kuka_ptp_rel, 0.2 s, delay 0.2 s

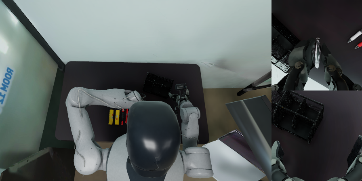R joints -90 -79 94 -126 -76 -4 64, 453 -247 196, 80 13 -59, 15 -99 -1, 121. L joints -14 -67 30 -104 70 -39 -17, 355 0 138, 9 -31 -95, -45 83 -32, 10. Camera 29 35 1310, 36 2 -93, 3 -100 -1

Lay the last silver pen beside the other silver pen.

L: PTP_REL {A1 0.13, A2 -5.87, A3 6.10, A4 -1.69, A5 3.72, A6 -0.43, A7 -2.40}
L: GRIP(0.0)
